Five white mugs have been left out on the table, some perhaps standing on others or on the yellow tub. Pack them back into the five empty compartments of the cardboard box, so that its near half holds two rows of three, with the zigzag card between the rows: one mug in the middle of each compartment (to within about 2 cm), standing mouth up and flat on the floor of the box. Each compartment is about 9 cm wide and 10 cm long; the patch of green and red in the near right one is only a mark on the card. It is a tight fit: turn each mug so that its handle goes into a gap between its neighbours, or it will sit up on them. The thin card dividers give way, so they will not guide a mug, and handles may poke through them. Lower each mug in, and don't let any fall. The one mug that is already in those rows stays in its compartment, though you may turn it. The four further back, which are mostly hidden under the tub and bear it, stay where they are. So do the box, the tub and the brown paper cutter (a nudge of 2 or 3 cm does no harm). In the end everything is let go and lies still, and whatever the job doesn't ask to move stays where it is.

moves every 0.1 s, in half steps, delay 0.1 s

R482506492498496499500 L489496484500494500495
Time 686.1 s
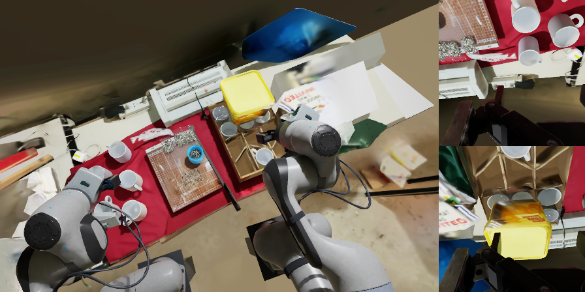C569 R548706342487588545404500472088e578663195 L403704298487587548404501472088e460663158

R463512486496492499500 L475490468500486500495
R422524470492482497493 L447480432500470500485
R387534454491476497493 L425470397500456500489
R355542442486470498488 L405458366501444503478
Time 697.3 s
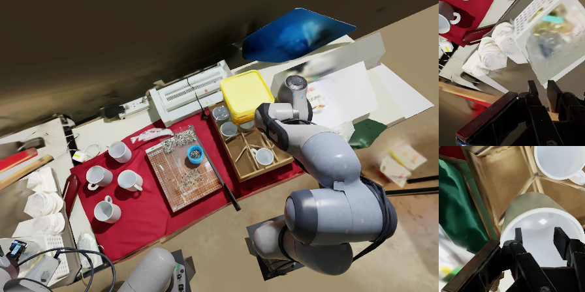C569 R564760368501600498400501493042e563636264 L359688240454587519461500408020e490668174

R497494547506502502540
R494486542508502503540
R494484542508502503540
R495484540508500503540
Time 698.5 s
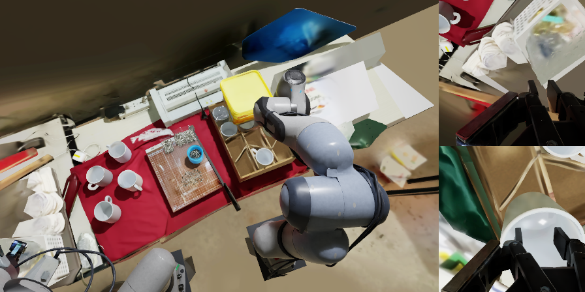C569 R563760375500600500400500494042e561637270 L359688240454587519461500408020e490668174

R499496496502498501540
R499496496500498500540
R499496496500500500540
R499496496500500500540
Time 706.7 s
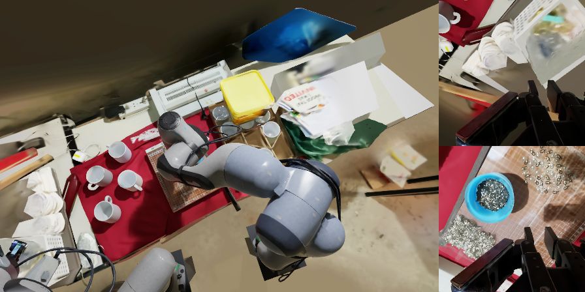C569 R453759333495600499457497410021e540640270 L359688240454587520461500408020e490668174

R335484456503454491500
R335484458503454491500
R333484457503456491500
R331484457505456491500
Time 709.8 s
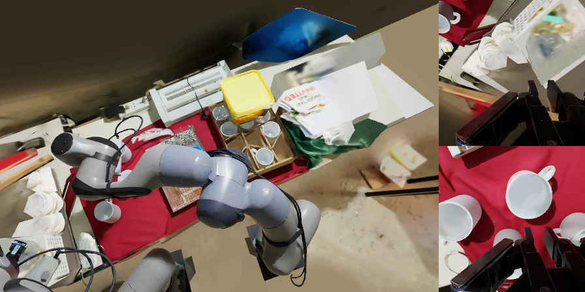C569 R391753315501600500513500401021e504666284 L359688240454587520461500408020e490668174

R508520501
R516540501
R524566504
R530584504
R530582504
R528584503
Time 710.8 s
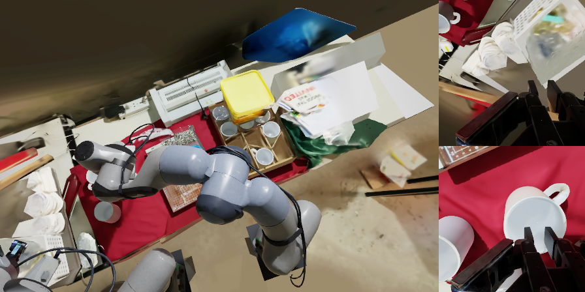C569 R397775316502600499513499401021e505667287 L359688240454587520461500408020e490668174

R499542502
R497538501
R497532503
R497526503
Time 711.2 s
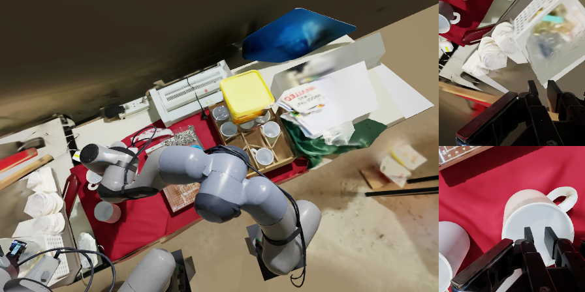C569 R397781316501600499513498401021e504669288 L359688240454587520461500408020e490668174

R497522501
R497520501
R497520501
R497522501
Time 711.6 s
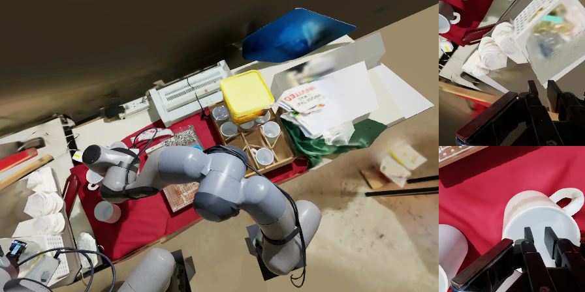C569 R398784316501600498513498401021e503670289 L359688240454587520461500408020e490668174

R497516501
R496510501
R496506501
R496502501
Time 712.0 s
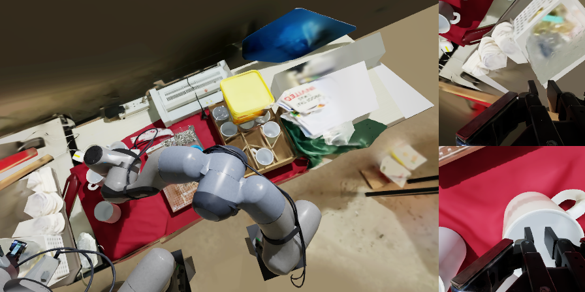C569 R398786316501600498513498401021e502671289 L359688240454587520461500408020e490668174

R496502501503502503540
R496502501503502503540
R498502499503500503540
R501502498502500501540
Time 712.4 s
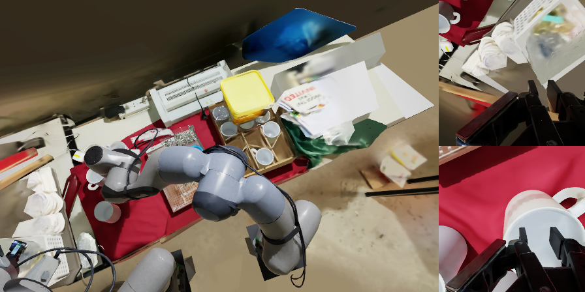C569 R397786316500600499513499401042e502671289 L359688240454587520461500408020e490668174

R503500499502500501540
R503500499502500501540
R503500499502500501540
R503500499500500500540
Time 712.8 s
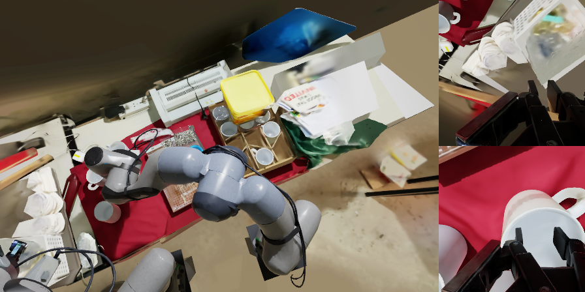C569 R397786316500600500513500401042e502671289 L359688240454587520461500408020e490668174

R502500501500500500540
R502500501500500500540
R502500501500500500540
R502500501500500500540
R502500501500500500540
R502500501500500500540
R502500501501500498540
R502478501501508498540
R502456501501514498540
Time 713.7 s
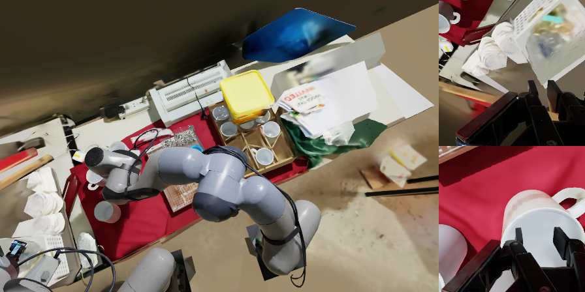C569 R397786316500600500512500401042e503670288 L359688240454587519461500408020e490668174

R510408501500532500540
R518362502498544499540
R547328503498560499540
R575314502496570499540
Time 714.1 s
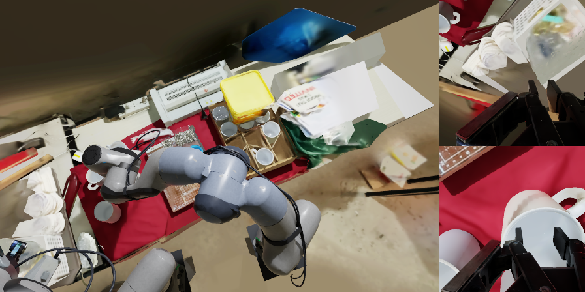C569 R398776319499600502492502400042e506665286 L359688240454587519461500408020e490668174

R614338504494576500540 L505510516498504499500
R645366506492578499540 L512520533497508497500
R671410510492576499540 L527544572494514492500
R687442513491574501540 L538562609494522487500
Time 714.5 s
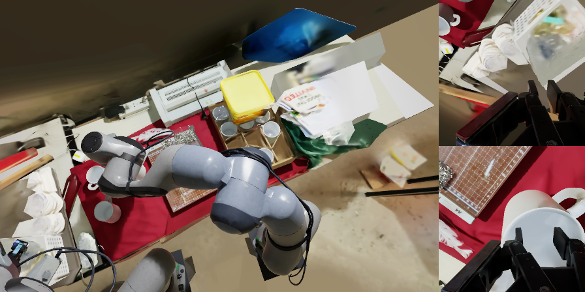C569 R414756323500600503454503411042e519652279 L360690242455587519459499409020e489667174

R692464513493570502540 L548580642494526485500
R686474511494568504540 L551590658493528483500
R682476512496566507540 L553594663492528480500
R676474510495566509540 L556594662490526480500
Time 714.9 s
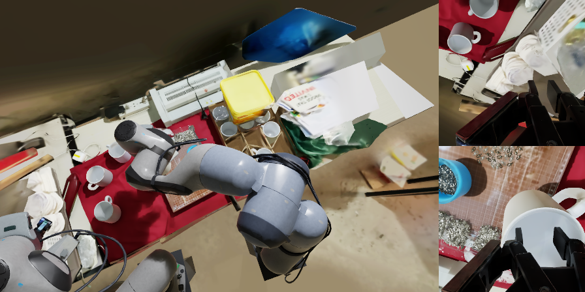C569 R443754329503600502426504433042e535642271 L367703261463591522446498416020e483663174

R673472513497564509540 L556592662490526480500
R670470514497564508540 L556592662488524479500
R666470515499564508540 L550590666487524481500
R663468516499564510540 L545586669485524480500
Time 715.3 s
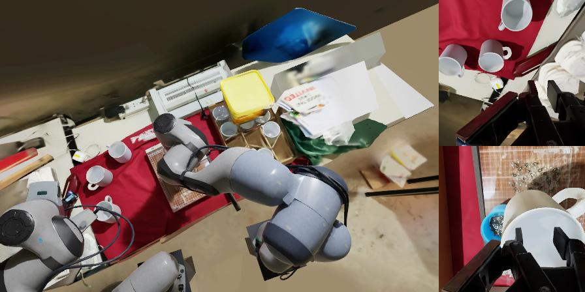C569 R471754334504600501408504462042e549637262 L375717283474594521433498426020e470652179

R660468519499566510540 L532576677485524480500
R659468521501566511540 L521566686484524480500
R657468522501566509540 L507560694483524482500
R656468524501564509540 L502556699483526482500
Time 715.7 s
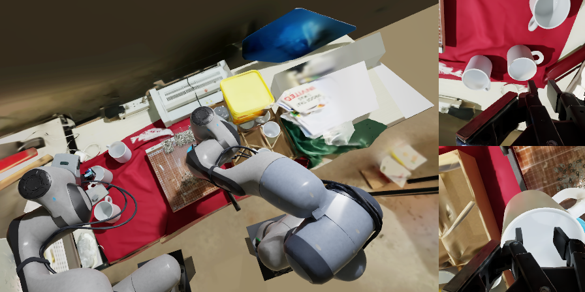C569 R499754338503600499400503496042e560636252 L379727305483597518424499435020e454640196

R657468529502564507540 L496556703480528483500
R660468532504564506540 L496558703480530483500
R663468535505564504540 L499560702480530485500
R666466538504562501540 L502562697478530484500
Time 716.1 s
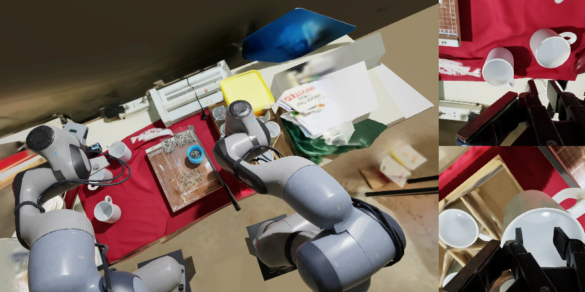C569 R524754343500600498405501530042e566636245 L377735332490599512415498447020e438637222

R670466539504562501540 L507574671478530484500
R671466542504562499540 L508582648480528485500
R673472543503564499540 L510582602483524488500
R673476543503566499540 L514576566485518489500
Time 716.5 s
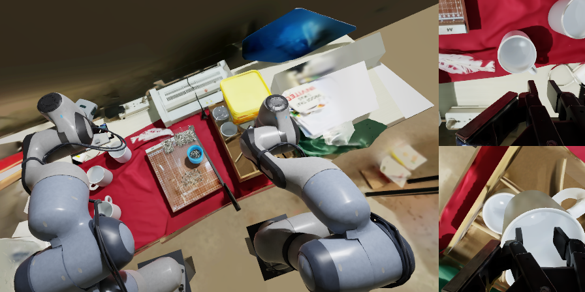C569 R550754347499600499420500560042e567637241 L376747353496600504408498460020e427642245

R651492541503564497540 L518546535489512490500
R630508545503562497540 L521518520492506493500
R587524543501548496540 L523498512496504494500
R553536538499536496540 L525490508497502495500
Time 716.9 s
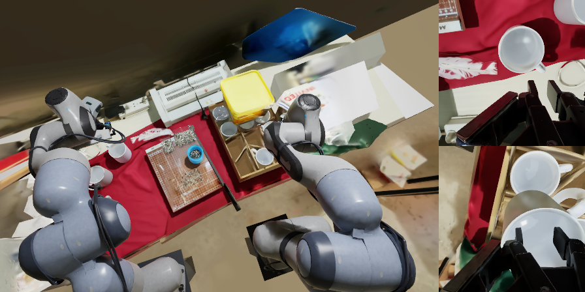C569 R571756349498600501444498583042e566636243 L375754356497600501407498464020e423646253

R527524534497522495540 L525492506497502495500
R515508532499510496540 L526496504496502494500
R510492528501504496540 L523496506
R510478528503500497540 L515498505
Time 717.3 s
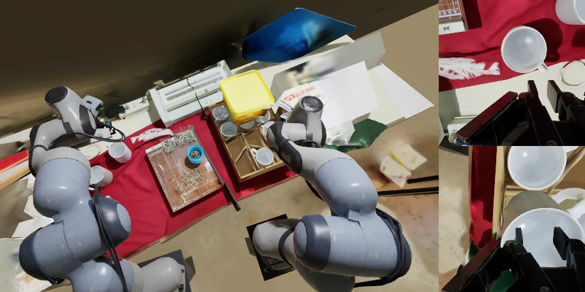C569 R573762350499600499452500588042e566636248 L377753356499600500407499464020e423646253

R510474528503500497540 L507500504
R508474528503500497540 L499504502
R509476524501500496540 L496506501
R506484515499500497540 L496506501
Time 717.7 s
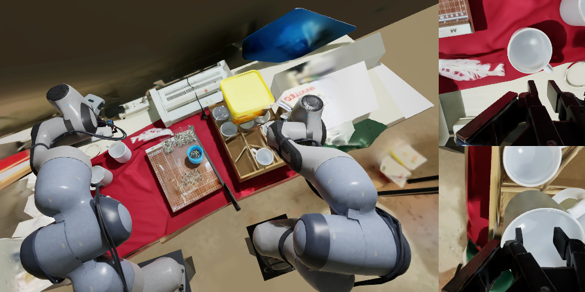C569 R574760353499600501452498588042e565636249 L378752357500600500406500465020e424646254

R503494505496500499540 L496504501
R503500499496500499540 L496504501
R501504496498500499540 L496502501
R501506498498500499540 L496500501
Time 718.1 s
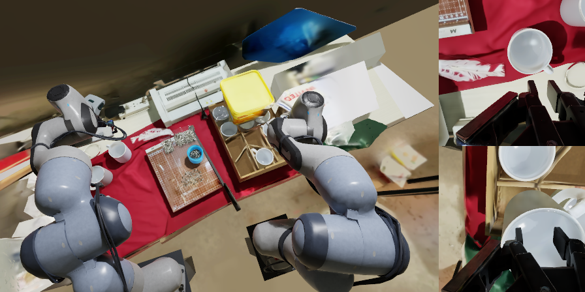C569 R574759354500600501452499588042e565636249 L378753357500600499406500465020e424646254

R499504497498500499540 L496500501
R499502497500500500540
R500500500500500500540
R500498500500500500540
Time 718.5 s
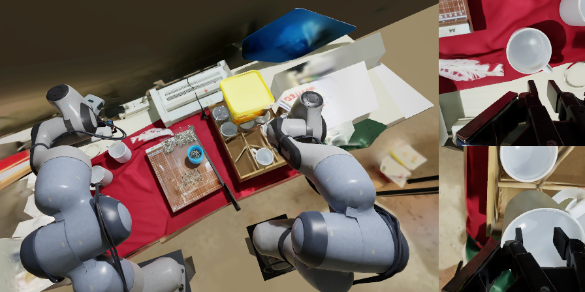C569 R574759354500600500452500588042e565636250 L378753357500600499407500464020e423646254

R500498500500500500540
R500498500500500500540
R497504501500492500540
R495508503500486500540
R494510504500484500540
R494516504501486503540
R494520504501490503540
R494524506502492501540
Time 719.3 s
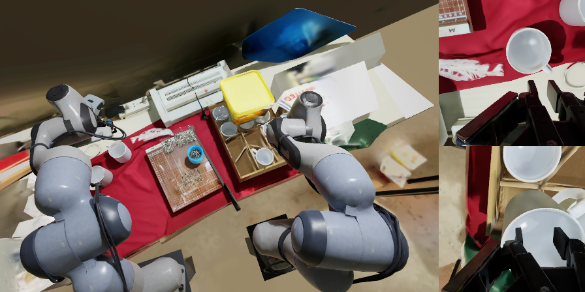C569 R574760354501600499449501586042e565636251 L378753357500600499407500465020e423646254

R494526506504494501540
R494528506504494501540
R494528504504494501540
R492528504503494503540
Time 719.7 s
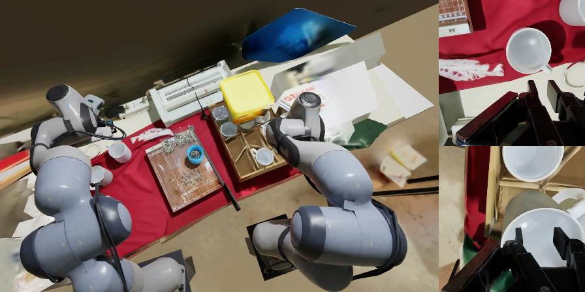C569 R574763354501600499448502586042e564636253 L378753357500600499406500465020e423646254

R493528502503494503540
R492528499503494503540
R492528499505494504540
R492528497505494504540
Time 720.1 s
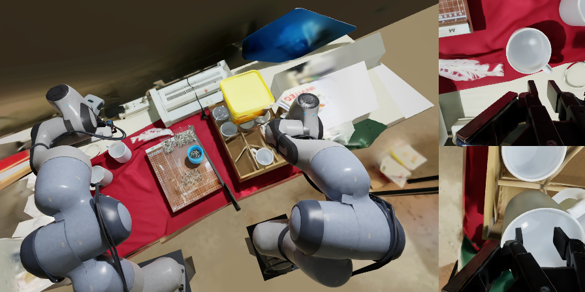C569 R574766354501600498448502585042e564636256 L378753357500600499406500465020e423646254

R491528497505496504540
R493528496505496504540
R493528496505496504540
R493528496505496504540
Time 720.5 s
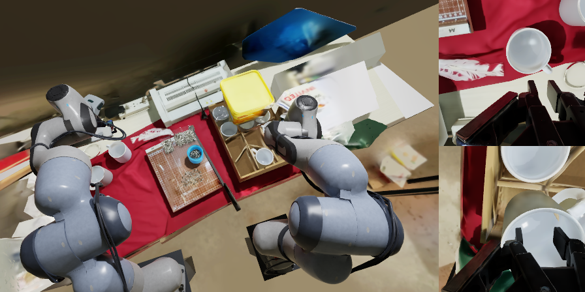C569 R574769354502600498448502585042e564636258 L378753357500600499406500465020e423646254

R493522496505496504540
R493522496505496504540
R495524496505496504540
R495526496505496504540
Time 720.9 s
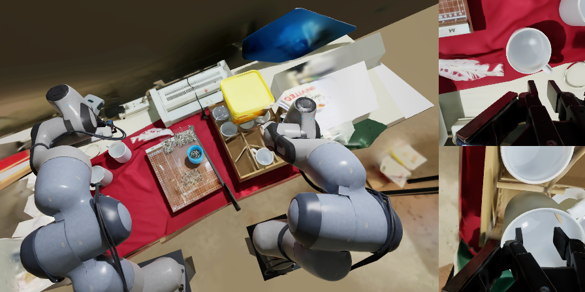C569 R574771354502600499448502585042e564636260 L378753357500600499406500465020e423646254

R496528494503496505540
R496528494503496505540
R495528496504496506540
R495528496504498506540
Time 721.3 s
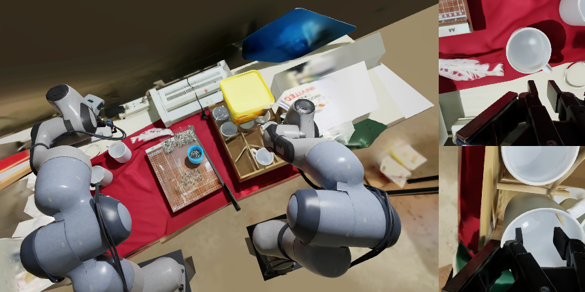C569 R574774354502600498447503585042e564636262 L378753357500600500406500465020e423646254

R495528496504498506540
R494524494504498506540
R493524496504498506540
R493524496504498506540
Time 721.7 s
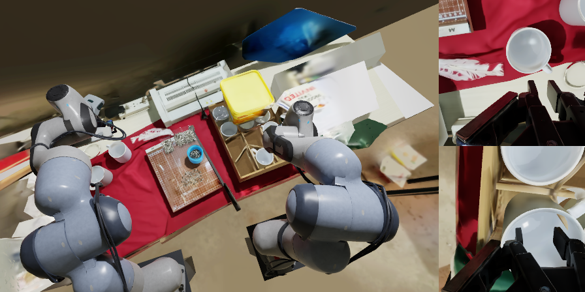C569 R575777354502600498447503585042e564636265 L378753357500600500406500465020e423646254

R493524496504498506540
R491526495504498506540
R491528495504498506540
R491528495504498506540
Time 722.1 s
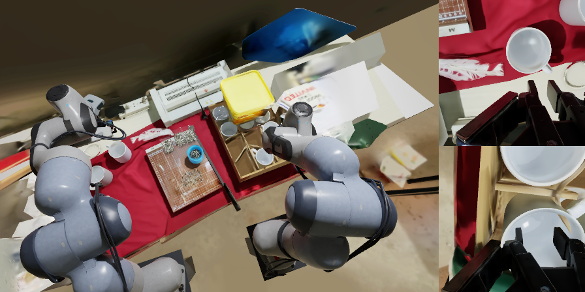C569 R575779354503600498447503585042e563637267 L378753357500600500406500465020e423646254

R491528495506498506540
R491528497506498506540
R491528495504498508540
R491526495504498508540
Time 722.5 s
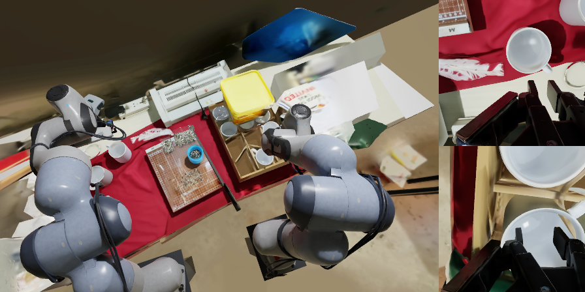C569 R575783354503600498447503585042e563637270 L378753357500600500406500465020e423646254

R491524495504498508540
R492518497504500506540
R492512497504500506540
R491506497504500506478
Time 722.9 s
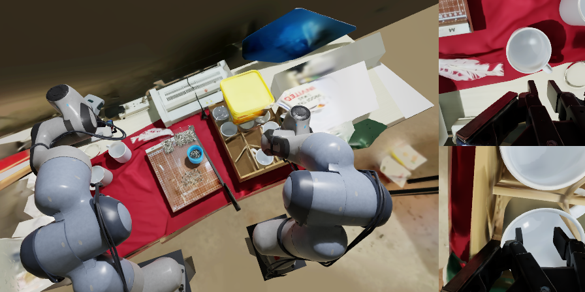C569 R575785353502600498446503584042e563638272 L378753357500600500406500465020e423646254

R490504499506500506478
R490504499506500506478
R490504499506500506490
R493504496504500506490
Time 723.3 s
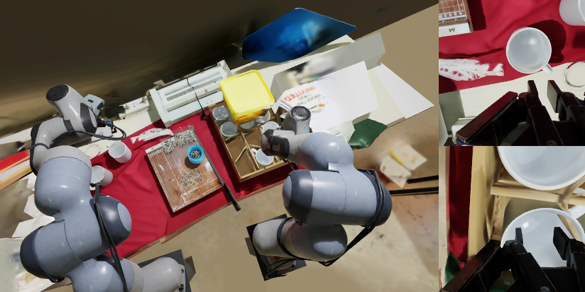C569 R574785354501600499447501584038e563638272 L378753357500600500406500465020e423646254

R494504492501500503482
R497504491
R497502491
R500500500
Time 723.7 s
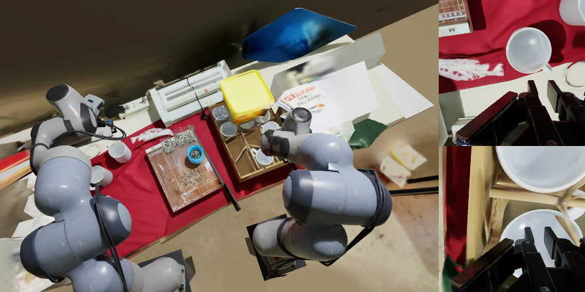C569 R574786354500600500446500584020e563638272 L378753357500600500406500465020e423646254

R500500500
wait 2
L504520493
L507540485
L511566478
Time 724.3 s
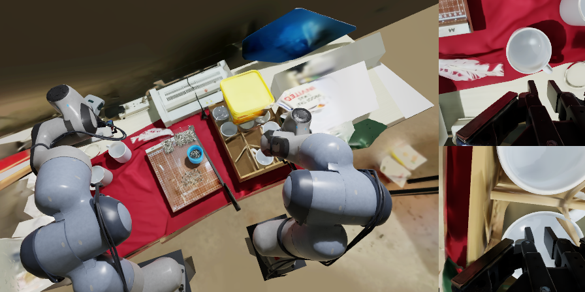C569 R574786353500600500447500585020e563638272 L378755357500600500406500465020e423647254

L514584471
L513580473
L512584477
L508578484
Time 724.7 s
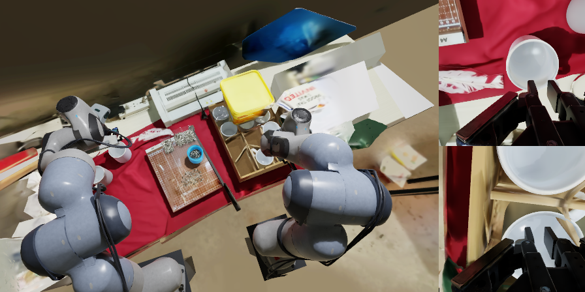C569 R574786353500600500447500585020e563638272 L380767353500600500406500465020e423648256

L506560489
L502552494
L501544498
L500540500
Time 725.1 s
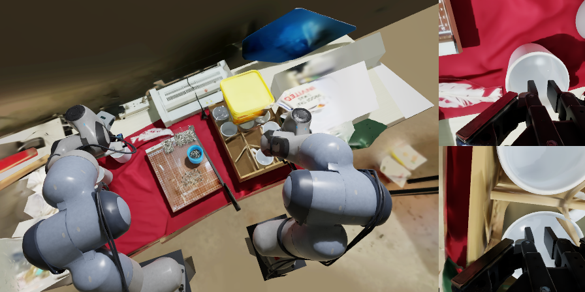C569 R574786353500600500447500585020e563638272 L381777351500600500406500465020e421650258

L500536500
L500530500
L498524499
L497520501
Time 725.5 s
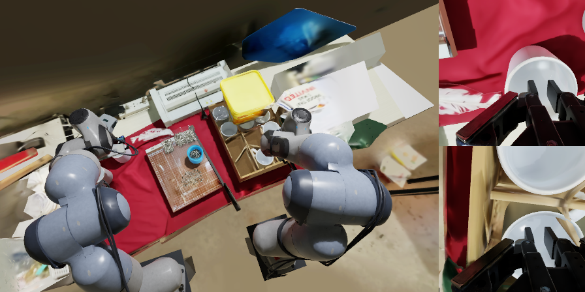C569 R574786353500600500447500585020e563638272 L381782351500600500406500465020e420651261

L497518501
L498520499
L498520499
L498514499
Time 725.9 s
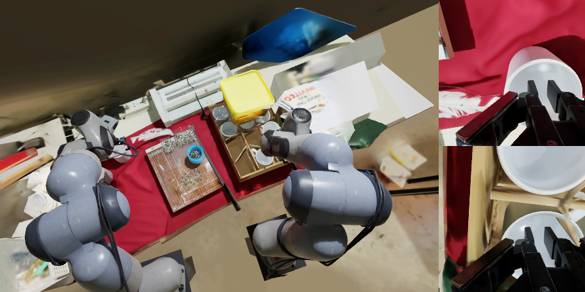C569 R574786353500600500447500585020e563638272 L381785351500600500406500465020e420652262

L498508499
hold
hold
L498498499499500502540
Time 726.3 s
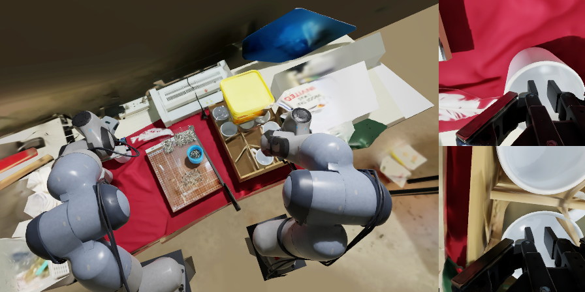C569 R574786354500600500447500585020e563638272 L381786351500600500406500465020e419653262

L498498499499500502540
L498498499500500500540
L498498499500500500540
L498498499500500500540
